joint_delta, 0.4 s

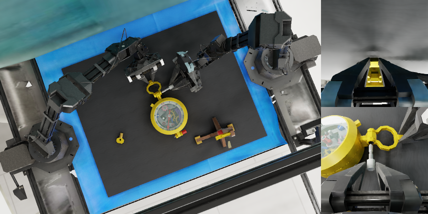R joints -24 17 53 130 47 -147, 53 -66 50, -23 85 -48, 96 13 -24, 13. L joints 27 39 -9 -32 75 -58, 109 13 32, -55 -5 -83, 13 -99 -2, 13. Camera -108 43 1361, 7 -2 -100, -35 -94 0

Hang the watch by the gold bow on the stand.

R516504490537495487487 L500500500501500500487
